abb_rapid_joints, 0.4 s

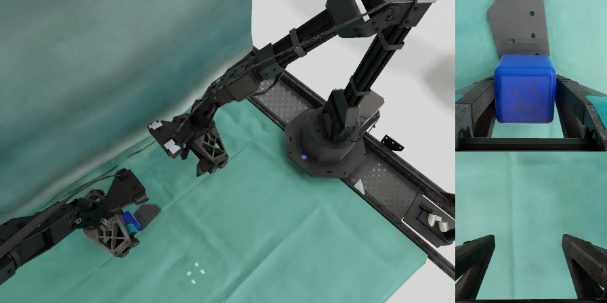R joints -37 -2 42 28 32 -55, 168 -154 87, 0 43 -90, 100 -4 -1, 55. L joints 24 23 15 -10 41 32, 167 46 37, -1 -24 -97, -100 1 1, 39. Camera -112 -27 724, 34 -30 -89, -67 -74 -1
T_ROB_R: MoveAbsJ [-37.0,-1.9,41.8,27.5,32.1,-55.4], vmax, fine, tool0;
T_ROB_R: g_MoveTo 55.2;
T_ROB_L: MoveAbsJ [23.6,22.6,14.9,-9.9,40.5,31.9], vmax, fine, tool0;
T_ROB_L: g_MoveTo 39.5;

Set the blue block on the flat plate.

T_ROB_R: MoveAbsJ [-37.0,-1.8,41.9,27.5,32.0,-55.4], vmax, fine, tool0;
T_ROB_R: g_MoveTo 56.4;
T_ROB_L: MoveAbsJ [23.4,22.3,14.3,-10.2,40.6,32.2], vmax, fine, tool0;
T_ROB_L: g_MoveTo 28.7;
